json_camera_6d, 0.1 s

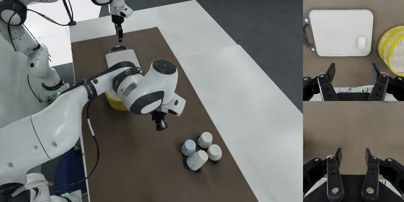R 22 98 771, -5 56 83, 35 78 -51, 48. L -207 -404 1131, -9 59 81, 30 79 -54, 72. Camera 1003, 0 -56 -83
{"right": {"position": [0.022, 0.098, 0.771], "rotation": [0.935, -0.266, 0.235, 0.352, 0.783, -0.514], "gripper": 0.048}, "left": {"position": [-0.207, -0.404, 1.131], "rotation": [0.950, -0.195, 0.243, 0.299, 0.786, -0.541], "gripper": 0.072}}

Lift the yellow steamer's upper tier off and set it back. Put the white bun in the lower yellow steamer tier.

{"right": {"position": [-0.005, 0.077, 0.792], "rotation": [0.936, -0.276, 0.221, 0.351, 0.799, -0.488], "gripper": 0.048}, "left": {"position": [-0.215, -0.384, 1.141], "rotation": [0.947, -0.226, 0.228, 0.316, 0.787, -0.531], "gripper": 0.073}}
